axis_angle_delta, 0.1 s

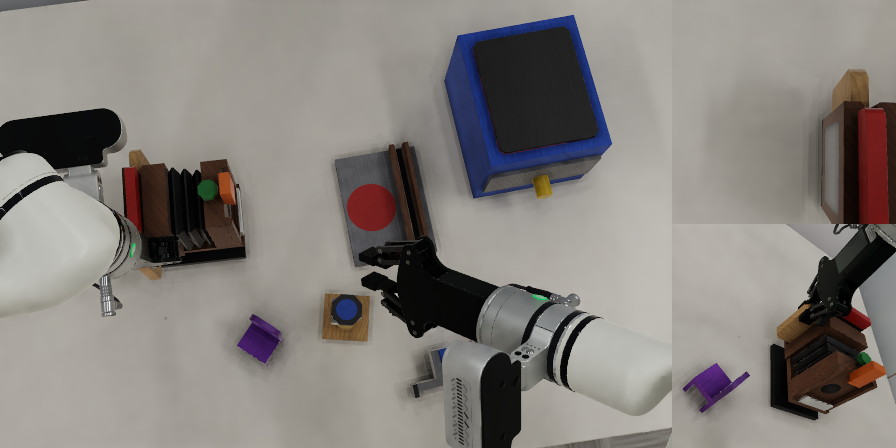R 317 -36 173, 51 61 -61, 77 0 64, 20. L 375 189 102, 13 0 -99, -2 -100 0, 11. Camera 168 24 921, 26 -4 -97, -14 -99 0

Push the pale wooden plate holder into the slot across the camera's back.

right rotation: 0.13 -0.69 0.71 0.1; gripper: 2.0
left gripper: 0.9
